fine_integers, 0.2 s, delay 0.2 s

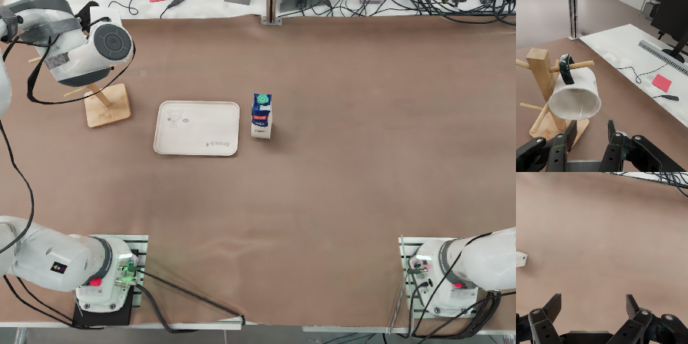R 570 -438 482, 1 5 -100, 19 -98 -5, 85. L 586 491 298, 54 47 -70, 76 -64 16, 44. Camera -52 28 1037, 33 2 -94, 1 -100 -2
56976,-43776,48178,-30784,-3010,-259,8496,58619,49141,29819,-24343,-12332,-11218,4358

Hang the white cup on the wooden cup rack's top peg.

56974,-43774,48182,-30784,-3009,-259,8487,58813,49143,29695,-24341,-12319,-11213,4379
